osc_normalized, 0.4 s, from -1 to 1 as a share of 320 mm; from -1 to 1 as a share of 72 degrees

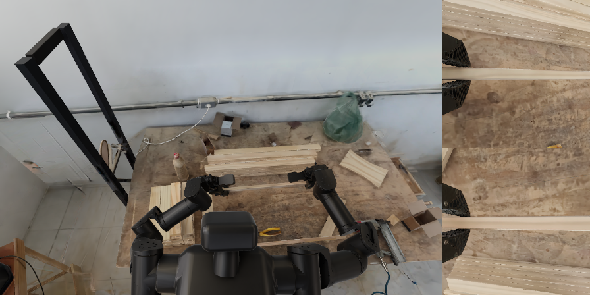R 522 -464 188, 29 -14 -95, 95 10 28, 16. L 477 -21 185, 29 -46 -84, -96 -10 -28, 16. Camera -126 15 1308, 63 0 -78, 1 -100 1

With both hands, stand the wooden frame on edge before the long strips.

[0.177, -0.013, 0.221, 0.019, -0.189, -0.010, 1.00, 0.192, -0.011, 0.221, 0.022, -0.192, -0.008, 1.00]
